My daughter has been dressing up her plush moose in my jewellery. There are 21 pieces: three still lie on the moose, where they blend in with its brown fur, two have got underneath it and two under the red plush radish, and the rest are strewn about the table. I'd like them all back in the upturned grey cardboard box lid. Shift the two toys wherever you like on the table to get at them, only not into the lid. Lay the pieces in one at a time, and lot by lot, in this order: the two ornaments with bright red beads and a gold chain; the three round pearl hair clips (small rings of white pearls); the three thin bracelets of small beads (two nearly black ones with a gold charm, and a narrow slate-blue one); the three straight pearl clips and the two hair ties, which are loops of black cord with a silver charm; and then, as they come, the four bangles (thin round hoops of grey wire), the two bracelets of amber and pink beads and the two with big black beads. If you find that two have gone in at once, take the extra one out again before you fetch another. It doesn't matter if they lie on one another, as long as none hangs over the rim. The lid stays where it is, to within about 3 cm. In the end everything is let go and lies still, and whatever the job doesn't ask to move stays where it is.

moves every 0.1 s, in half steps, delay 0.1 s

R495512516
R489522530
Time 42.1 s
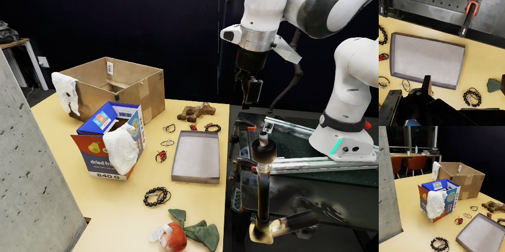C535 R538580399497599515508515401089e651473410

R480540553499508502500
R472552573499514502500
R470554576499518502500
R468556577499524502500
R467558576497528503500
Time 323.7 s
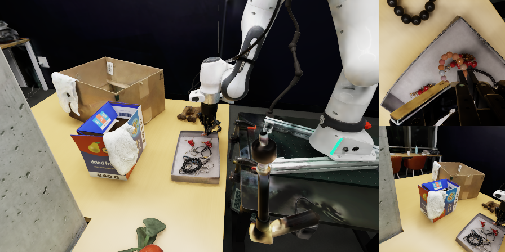C535 R521654458500600498562498421009e587497449

R511512429506510499492
R508518445504508501492
R510522459503506500492
R509518476
R510520485
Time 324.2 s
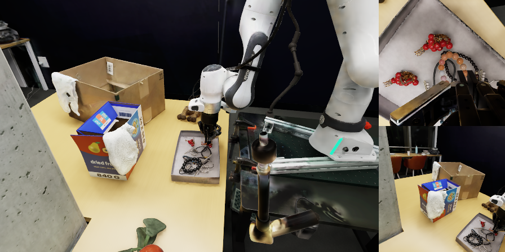C535 R520657443500600498558499419009e582497441

R506520489
R505520491
R502518491
R501518493
R499518494
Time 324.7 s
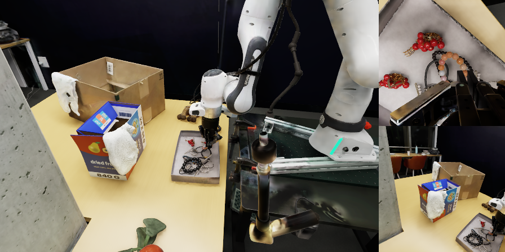C535 R521661440500600498557498418009e580499440

R500516497
R498514499
R498514499
R499510502504502501515
R497506503504500501515
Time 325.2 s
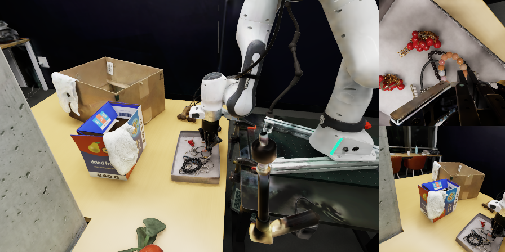C535 R521663439500600498557498418009e578501439

R499504504504500501515
R499502504504500501506
R501500506
R502502504
hold
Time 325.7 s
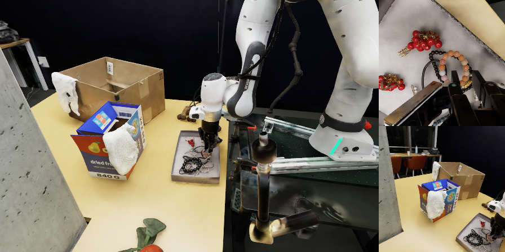C535 R521664439500600499557499418024e577502439

hold
hold
hold
hold
hold
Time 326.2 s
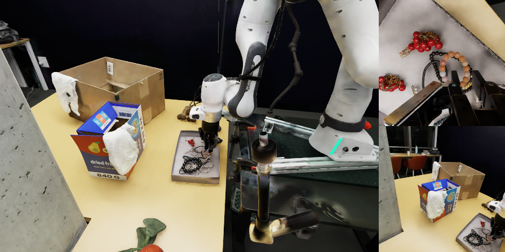C535 R521664439500600500557500418024e577502438

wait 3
R501482511
R502466522
R508456550
R512448574498502499500
R519448582
R526456588498500496511
R526464588498500496511
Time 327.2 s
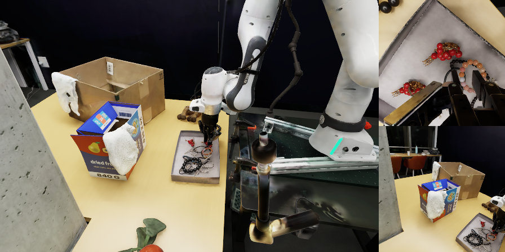C535 R521660450498600500555501416025e581499443

R526472588498500496508
R521478560
R518482563
R516484567497498495500
R517484581497500495500
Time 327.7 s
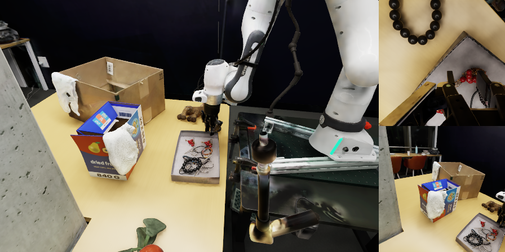C535 R524657465498600501554502416035e586498450

R514486563
R514490565
R513494567495500496500
R512498577494500498500
R509500559493500497500
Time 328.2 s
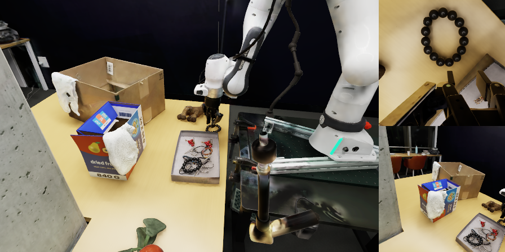C535 R526656480499600503553503415035e590498455

R509506562493500497500
R508510566493500497500
R506510556493500497500
R504526547493498499500
R502540532493498499500
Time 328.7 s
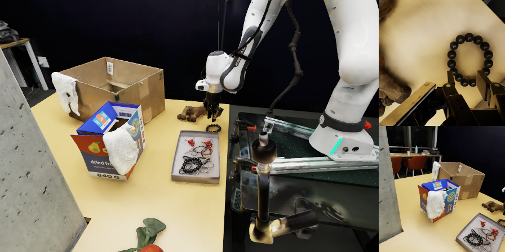C535 R529656493500600503552503415035e592501461

R500538516493498499500
R497542507493498499500
R495540506494498501500
R495530506
R495528506
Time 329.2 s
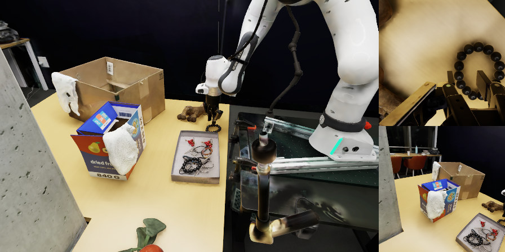C535 R529663496501600501552501414035e590506465

R495524506
R496518505
R496518505
R496518505
R495516503
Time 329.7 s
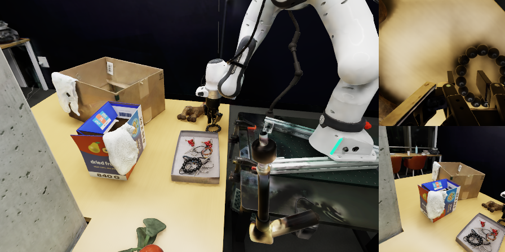C535 R530667496500600500551500414035e589509466

R495516503
R495514503
R495512503
R495508503
R495506503
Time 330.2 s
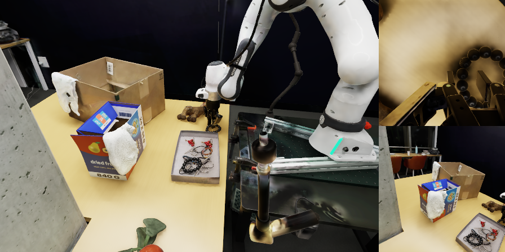C535 R529670496500600500551500414035e588511467

R495504503
R497502503
R497502503
R497502503
R496500502
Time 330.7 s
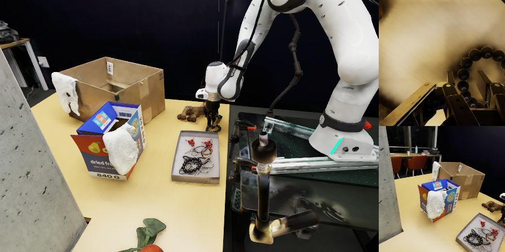C535 R529670496500600500552500414035e588512467

hold
hold
hold
hold
hold
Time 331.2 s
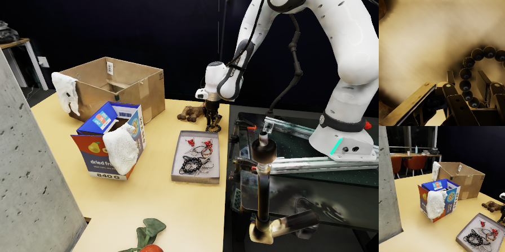C535 R529670497500600500553500415035e587512467

hold
R503500500500500500466
R503500500500500500466
R503500500500500500469
R501500498500500500478
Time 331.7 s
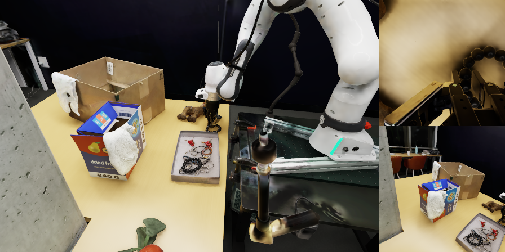C535 R529670497500600500553500415018e588512467

R501500498500500500486
R501500498500500500486
R501500498500500500486
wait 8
R500480500
R500460500
R498422490
R497384482498498499490
R493394451500496497490
R492416427498494496490
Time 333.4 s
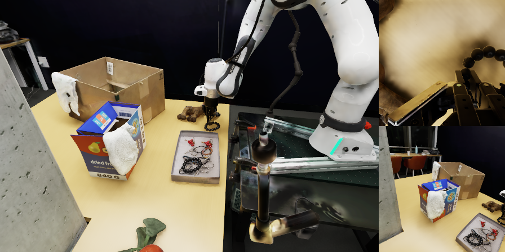C535 R527666497498600501553501415014e588509466

R493446407498494496490
R499470422498498493490
R494480421499498494490
R489482422
R484480415500500497490
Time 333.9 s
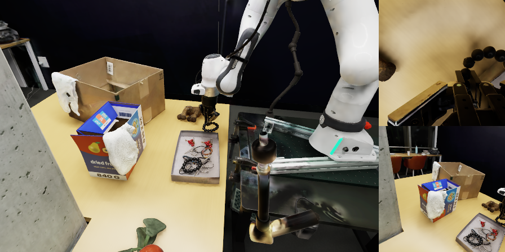C535 R522658482499600500558500418014e589502458

R487478433
R484478431501500498490
R483478429501498498490
R478478418
R482478434
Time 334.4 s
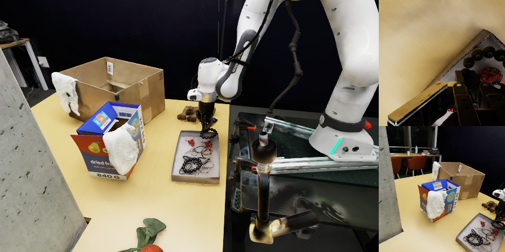C535 R518658467500600499560499420014e585501453

R481478431503500500490
R480480430503498500490
R477480420
R482480437
R482488439503500500490
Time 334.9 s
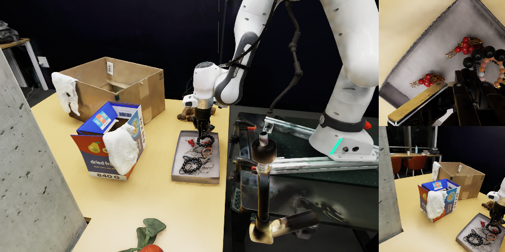C535 R514658454500600499562499421014e582501447

R486496447
R485502452
R489502466503500500490
R491514482
R494522498
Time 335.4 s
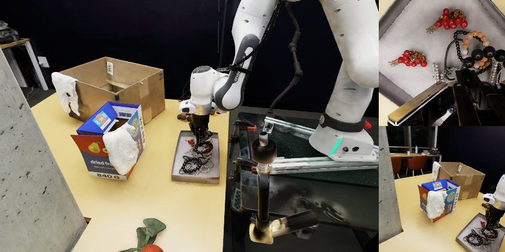C535 R511658442501600498563498422014e579501442

R494528508
R492526509
R488524508
R487522507
R485520506
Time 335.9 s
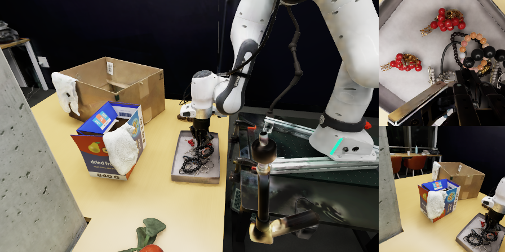C535 R512662441501600498563498423014e577504441

R485518506
R485516506
R487510507503502503515
R487506507503502503515
R487502507504502501515
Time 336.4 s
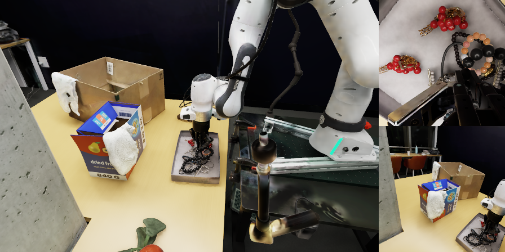C535 R512665441501600498563498422018e575506441

R488500506504502501507
R488500506
R489500507
R491500505
R493502505
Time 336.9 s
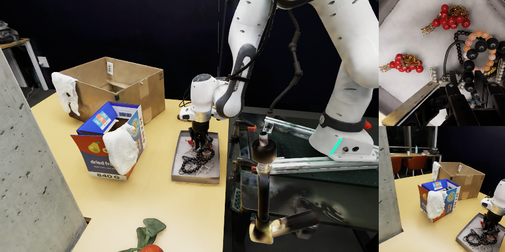C535 R511665441500600500563500422029e574506441

R497502503
hold
hold
hold
hold
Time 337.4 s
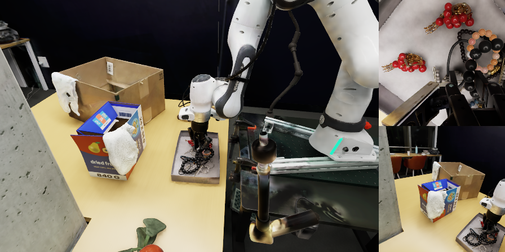C535 R510666442499600500562500422029e574506441

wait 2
R501480508
R500460516
R498424534498498499500
R497390552
R497372577497494500500
R497366596497492500500
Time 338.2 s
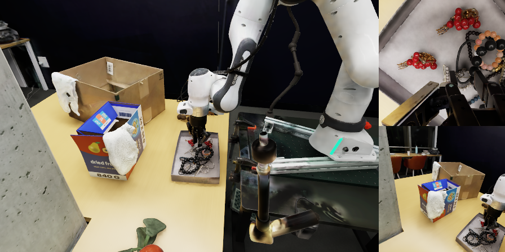C535 R508658447500600501562501422029e578503443

R502392597496492499533
R502420589496492499533
R500444582496492499530
R501468550493494499521
R497480552493494499513
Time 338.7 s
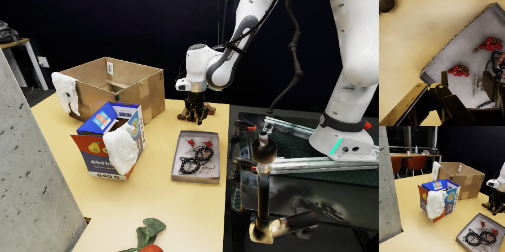C535 R507642467500600503565502424054e588495448

R492486558492494501500
R488490572492492501500
R488496557492494501500
R487502561492494501500
R484504564492494501500
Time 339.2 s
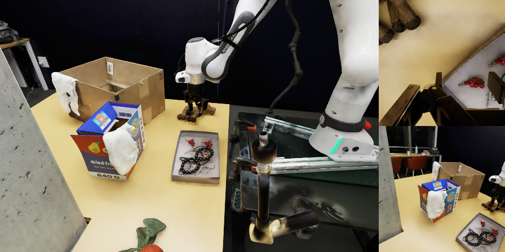C535 R506639480501600504566502425062e590496452

R481504575490494502500
R483504559490494502500
R483504566492494504500
R480506569492494504500
R480504579492494501500
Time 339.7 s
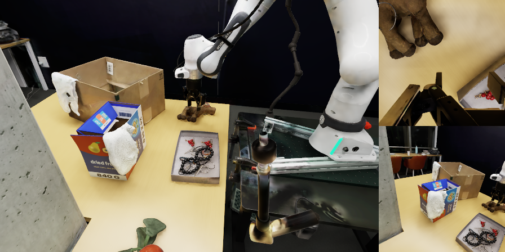C535 R505639494501600503568502427062e589500457

R482504560492494501500
R480506566490494502500
R479506570492494504500
R479506583492494504500
R481506565492496504500
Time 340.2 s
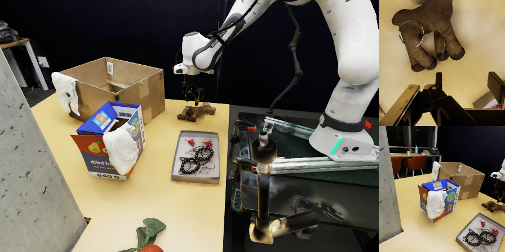C535 R503639507502600503570501428062e589506463

R481506562492496504500
R480506556492496504500
R480506553492496504500
R483504550492496504500
R485506541491496505500
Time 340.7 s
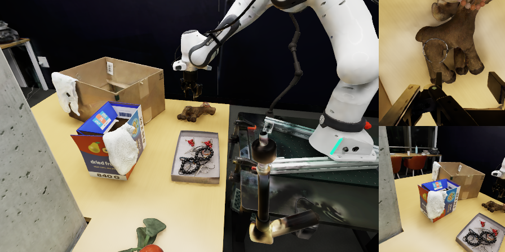C535 R501639520502600504570501429062e588511467

R486506530491496505500
R487506523491496505500
R489504517491496505500
R489502517492496504500
R490502515492498504500
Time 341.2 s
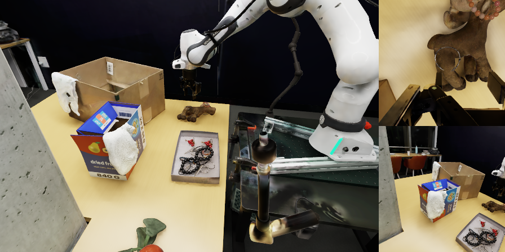C535 R500640526502600504571501429062e587515469

R492502517492498504500
R492502517491498505500
R493504512491498505500
R493504505491498505500
R494504501491496505500
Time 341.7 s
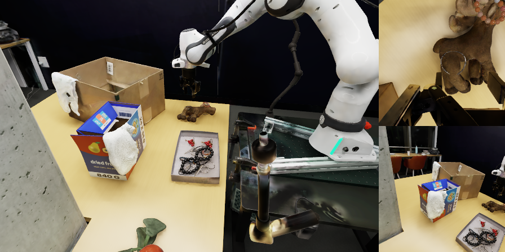C535 R500640529502600503571501429062e587517470

R494502498492496504500
R495502496492496504500
R495500496492498504500
R495500496493498505500
R497500497495498503500
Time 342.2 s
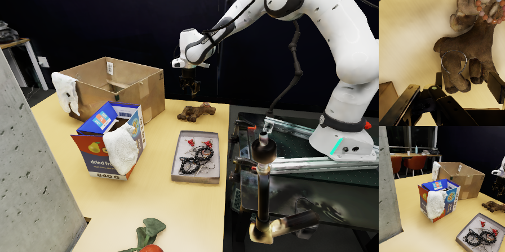C535 R499640529502600501571500430062e586518471

hold
hold
hold
hold
hold
